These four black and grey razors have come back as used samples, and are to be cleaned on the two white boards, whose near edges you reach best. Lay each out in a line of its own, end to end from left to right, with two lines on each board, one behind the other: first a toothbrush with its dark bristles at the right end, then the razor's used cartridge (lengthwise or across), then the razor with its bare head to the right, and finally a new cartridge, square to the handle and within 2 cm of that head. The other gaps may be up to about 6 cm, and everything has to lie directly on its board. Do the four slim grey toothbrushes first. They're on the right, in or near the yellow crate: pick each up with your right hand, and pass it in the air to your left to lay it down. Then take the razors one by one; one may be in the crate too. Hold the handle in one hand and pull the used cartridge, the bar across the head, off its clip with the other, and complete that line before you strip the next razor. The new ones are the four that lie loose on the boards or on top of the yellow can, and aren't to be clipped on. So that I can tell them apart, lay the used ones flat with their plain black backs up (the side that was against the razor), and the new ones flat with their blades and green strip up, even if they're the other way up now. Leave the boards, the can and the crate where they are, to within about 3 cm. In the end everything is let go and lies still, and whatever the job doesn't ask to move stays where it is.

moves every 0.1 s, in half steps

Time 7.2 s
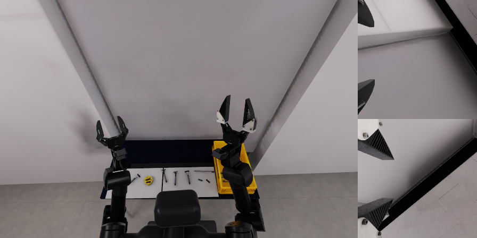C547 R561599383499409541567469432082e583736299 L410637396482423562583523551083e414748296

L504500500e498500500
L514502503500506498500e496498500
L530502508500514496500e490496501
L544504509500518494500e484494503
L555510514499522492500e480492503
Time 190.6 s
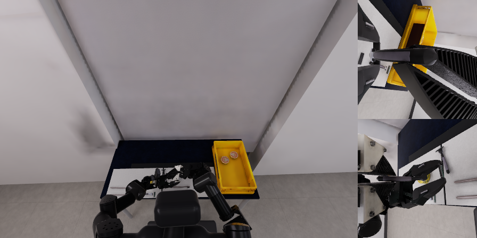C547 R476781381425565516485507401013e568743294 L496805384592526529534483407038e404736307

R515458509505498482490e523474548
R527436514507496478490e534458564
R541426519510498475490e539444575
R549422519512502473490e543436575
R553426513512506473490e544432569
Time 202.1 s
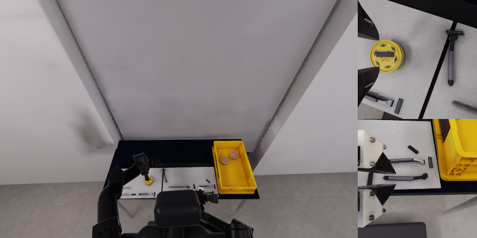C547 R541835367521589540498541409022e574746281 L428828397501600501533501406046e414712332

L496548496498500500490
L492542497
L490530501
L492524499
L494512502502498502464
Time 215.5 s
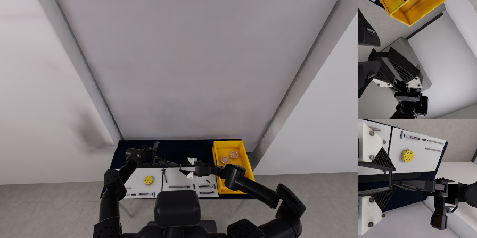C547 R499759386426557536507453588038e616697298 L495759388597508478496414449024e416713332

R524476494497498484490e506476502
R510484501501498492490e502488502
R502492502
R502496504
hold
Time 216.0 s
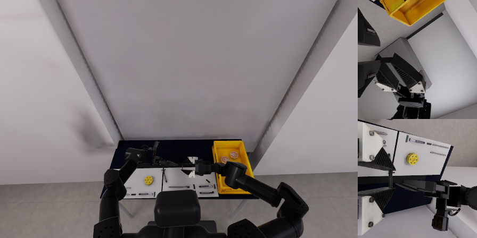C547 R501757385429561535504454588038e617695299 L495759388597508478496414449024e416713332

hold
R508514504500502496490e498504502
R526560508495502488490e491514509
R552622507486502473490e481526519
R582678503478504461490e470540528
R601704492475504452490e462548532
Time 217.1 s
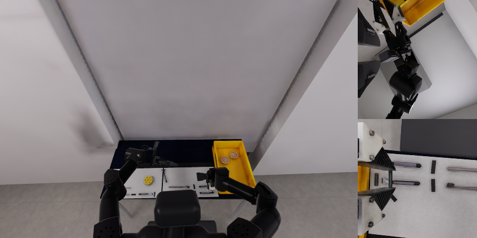C547 R555829378497599510491489599038e601713309 L495759388597508478496414449024e416713332

R596586446481506457490e449544515
R569556458486504467490e459534509
R536532474493502482490e476520504
R509514487496500494490e490508501
R498506494
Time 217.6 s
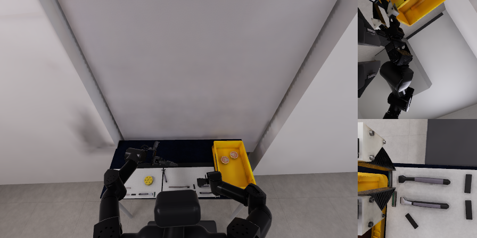C547 R568839371517598502493499600038e593719311 L495759388597508478496414449024e416713332

hold
hold
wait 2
R500510498500500498490
R500520498500500496490
R498526498500500494490
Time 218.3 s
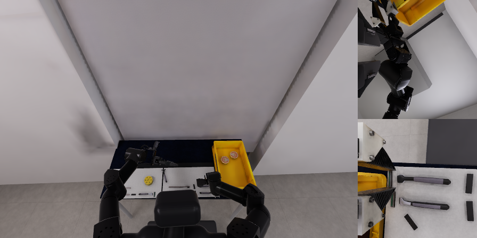C547 R569841371519598502493499600037e592720312 L495759388597508478496414449024e416713332

R498526496501500492490
R496516498500500496514
R496506498500500500513
R500502500500500500510
R500500500500500500506
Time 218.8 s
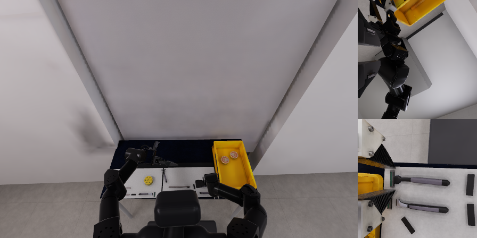C547 R568844371522598503493499600047e589722312 L495759388597508478496414449024e416713332

hold
hold
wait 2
R492468499
R486436499
R492450507
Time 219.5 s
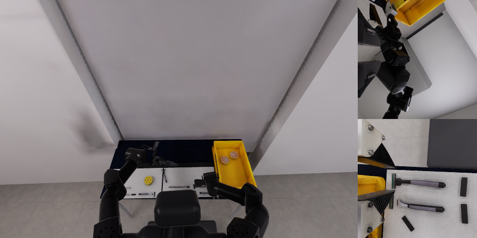C547 R566838370521598502493499600049e591720313 L495759388597508478496414449024e416713332

R501480510
R506498500
R504500498
R504500498
R504500500
R504500500
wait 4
L500500502e498500500
L504506504502498502500e498500500
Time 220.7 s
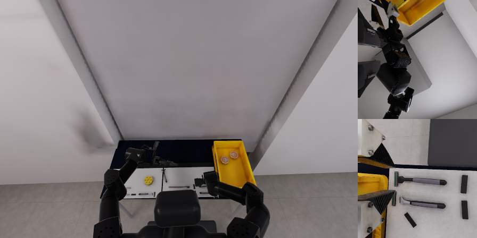C547 R566836371522598503493499600049e591719313 L495759388597509479496414449024e416713332

L509514511504494504500e496502498
L511522513504492506500e498504498
L515528517501490508500e500504498
L517536519501488512500e502506498
L521540523503486514500e502506498
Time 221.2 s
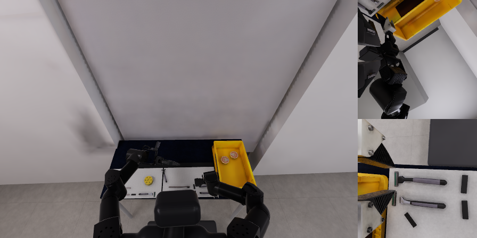C547 R566836371522598503493499600049e591719313 L498766393598518489509416446024e416714332

L522542527503484512500e500508496
L520548531503482514500e502508496
L518556533503480518500e500508496
L514556535503478520500e498508496
L512558533501476520500e500510496
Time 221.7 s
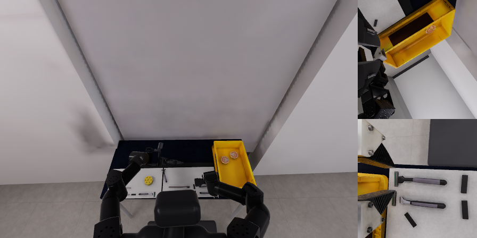C547 R566836371522598503493499600049e591719313 L503779404594533509533421448024e417716331

L508562533499474522500e502510496
L500566532496474524500e504510496
L494566530496474524500e506510496
L488568527494472524500e506510496
L483570521492472526500e506510496
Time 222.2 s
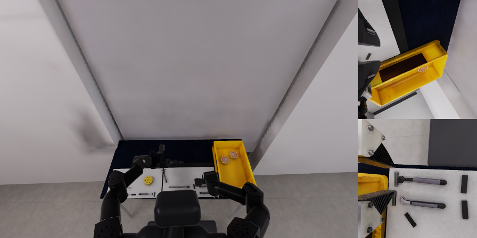C547 R566836371522598503493499600049e591719313 L501794413581552529559430461024e418718330

L477570515490472527500e506510496
L472568506488474527500e506510496
L466568498486474527500e506510496
L460568491486474527500e504510496
L457566483486474529500e504510494
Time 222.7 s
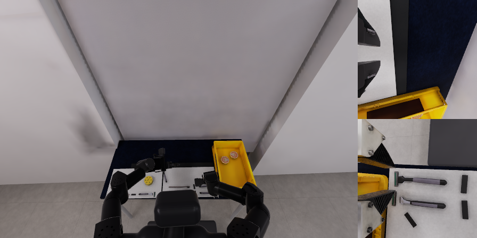C547 R566836371522598503493499600049e591719313 L490813416551576541585448490024e419720329

L453562475484476529500e504510494
L454556467482478527500e504508496
L452552463482480527500e504508496
L455546457482482525500e504508496
L457540455483482523500e504508496
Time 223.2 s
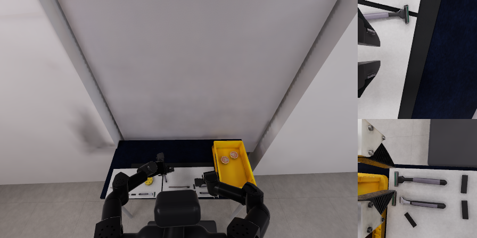C547 R566836371522598503493499600049e591719313 L476827407521591535595472515024e420722328

L459536455483484523500e504508496
L463530456483488521500e506506496
L469524458485490517500e502506498
L468518464489490515500e498504496
L478514469491492511500e498504498
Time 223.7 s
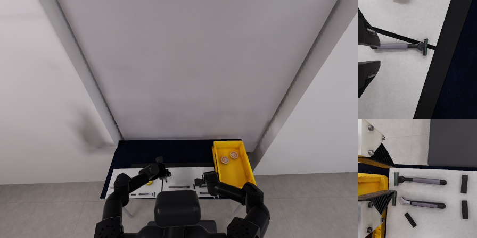C547 R566836371522598503493499600049e591719313 L467833398502597525595491528024e421723328

L486510475492496507500e500502498
L489508485496498506500e502502498
L497504492e500502498
L500504494
L502502496
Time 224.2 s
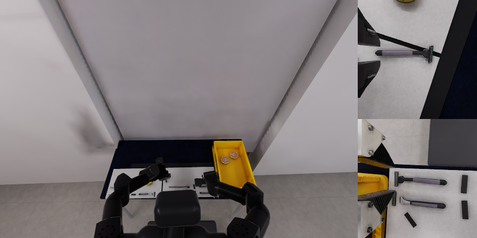C547 R566836371522598503493499600049e591719313 L465834395498598522595495530024e421724328

hold
hold
L500530504498502500500
L502552506
L496544502
L490534503500500502500
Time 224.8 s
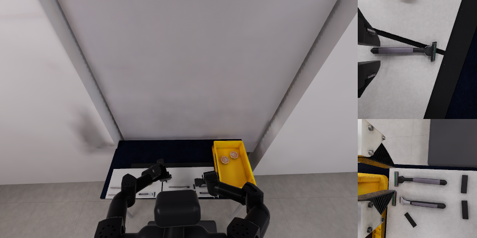C547 R566836371522598503493499600049e591719313 L467840396499598521596494529024e429726328

L492532507
L496522502500502500475
L492508499500500502475
L494502500500500502483
L498502500500500500488
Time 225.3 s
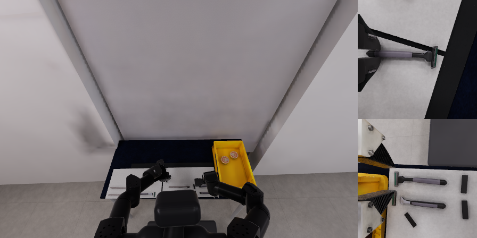C547 R566836371522598503493499600049e591719313 L466844397499598522596494528012e435727327

L498500500500500500488
L500500498498500500488
L500494498
L500486500
L500466502
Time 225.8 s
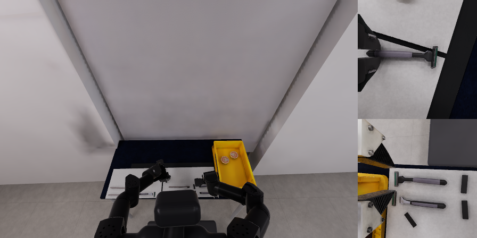C547 R566836371522598503493499600049e591719313 L465843396498598521596496528012e433726328

L504448506
L508464506
L514486505
L508496501
L504498502
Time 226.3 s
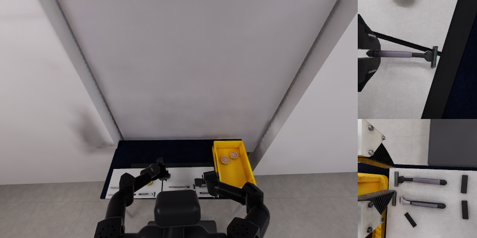C547 R566836371522598503493499600049e591719313 L465838397499598521596495528012e427724328

hold
hold
hold
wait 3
L500498506504502500490e496500500
L497500520510506501490e494500500
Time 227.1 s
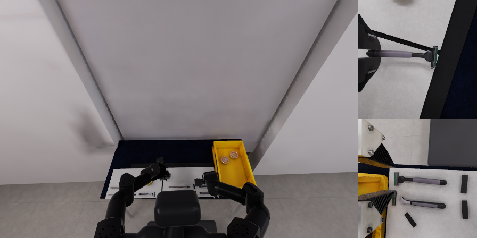C547 R566836371522598503493499600049e591719313 L466837398500597523596494527012e426724328

L492500538518512501490e496498500
L490496556526518502490e494498500
L492490568534524502490e492498499
L505484572538532500490e492496501
L520478567540544501490e492496501
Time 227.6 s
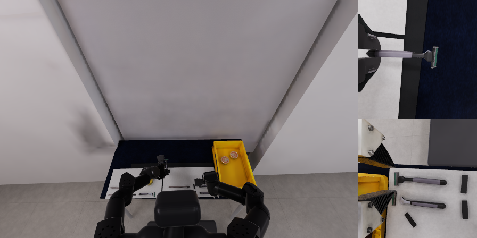C547 R566836371522598503493499600049e591719313 L467834415509586550599489501012e425723329

L535470556540552501490e490496501
L548468537536560500490e488496501
L563470512532568500490e490496501
L571476482528572500490e488496501
L571486450520574501490e488496501
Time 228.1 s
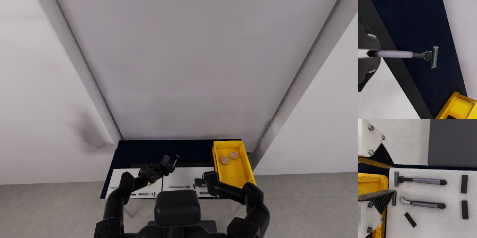C547 R566836371522598503493499600049e591719313 L482826420541569559584495447012e423722329

L563498424514574503490e488494501
L550506407508572504490e490496501
L533516394503568508490e490496499
L518518399500560506490e490496499
L508518408498550506490e494498500
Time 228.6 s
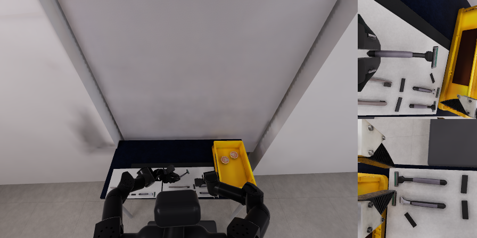C547 R566836371522598503493499600049e591719313 L495828394569569523530502405012e420721329

L496516432500536506490e494498500
L497508458498520504490e496498500
L497504484498508502490e498498500
L498500496
hold
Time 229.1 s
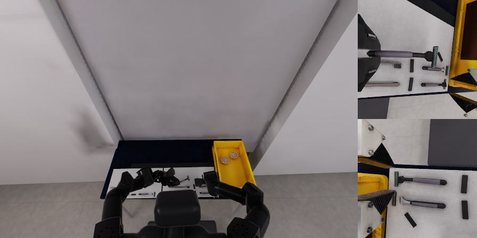C547 R566836371522598503493499600049e591719313 L495830386569571513518501402012e420721329

hold
hold
R461474514502496506500e500494506
R383416543507488520500e497482518
R323362567514482533500e496470528
R348370561514482527500e496472526
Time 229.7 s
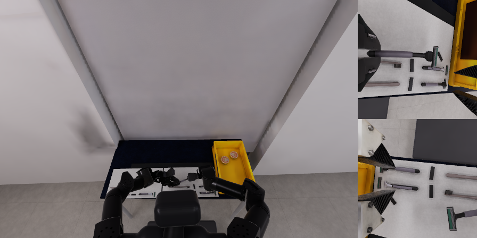C547 R544819378507599508485493599049e591716316 L495830386569571513517501402012e420721329

R428432530507490512500e497486514
R482482507
R496500498
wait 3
R443486514505492510500e488508503
R345456542514480529500e463518512
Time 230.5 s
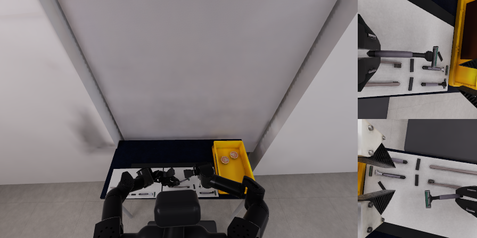C547 R536813382502599511481489598049e590714318 L494830386569571513517501402012e420721329

R315444544516476533500e455520515
R391468517509486519500e469512510
R468494498502496504500
R498504498
hold
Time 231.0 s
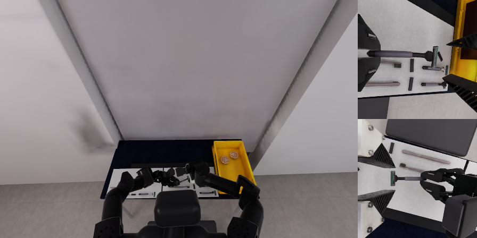C547 R513806387486597518473479594049e585717319 L494830386569571513517501402012e420721329

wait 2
R502520502500500502510
R502538506500500506510
R502542502498500504508
R502534502
R498516502500500500460
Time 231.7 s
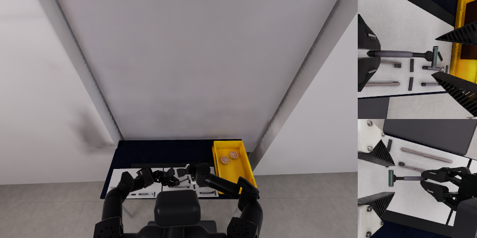C547 R513813389484597518474478594055e584719318 L494830386569571513517501402012e420721329

R496506498500500500460
R498502498500500500460
R498502500500500500464
R498502500500500500463
R498500500500500500463
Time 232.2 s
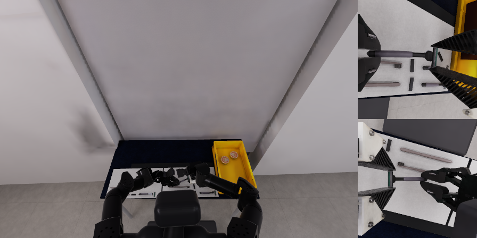C547 R513813389484597518474478594038e584719318 L494830386569571513517501402012e420721329

R504494498
R508486499
R518470497
R528456500
R526468506 L494504504
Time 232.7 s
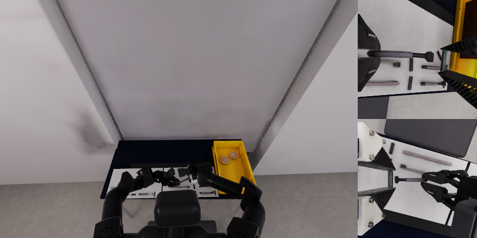C547 R514809387483597517473479594038e587718318 L495830386570571513517501401012e420721329

R515486509
R506496502
L502500496
hold
hold
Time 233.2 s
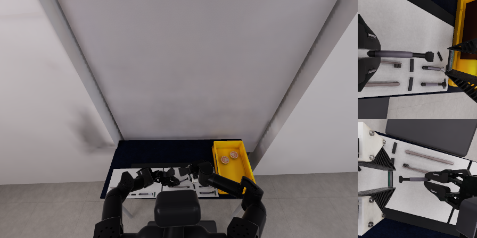C547 R516807388484597518473478594038e588717318 L495830386570571513517501401012e420721329

hold
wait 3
L468506500499504508490e488494501
L380520498498512528490e462476502
L273522502493518550490e432452502
L195510503488518563490e414438497
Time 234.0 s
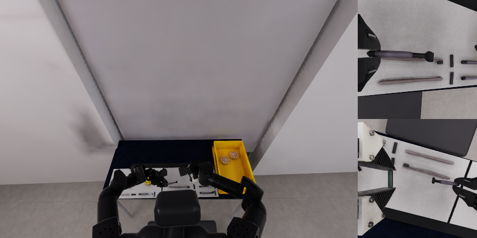C547 R516807388484597518474478594038e588717318 L461834384549587503506500400012e410715329

L178486498486512565490e415436489
L220466488486504555490e427442485
L324466489490500535490e455462487
L436484496495500512490e484486495
L500496500
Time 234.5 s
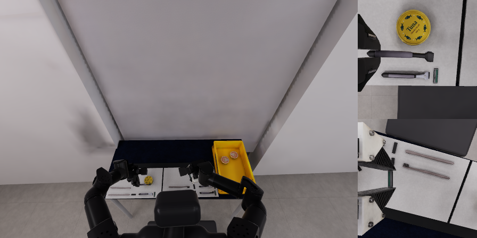C547 R516807388484597518474478594038e588717318 L412830382518598493504492400012e397705326

hold
hold
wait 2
L502512502e508510503
L506540500e526536502
L510562493e540556499
